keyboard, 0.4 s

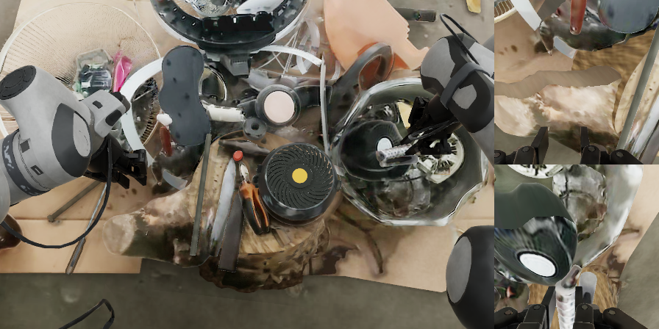R 338 1053 339, -32 91 -25, 21 -19 -96, 22. L -226 1031 260, 31 93 -18, 95 -30 9, 35. Camera 1104, 0 96 27, 100 0 0

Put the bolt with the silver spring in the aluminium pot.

R> d39 f18 s11 e2 x22 L> d41 r16 w11 k1 q3
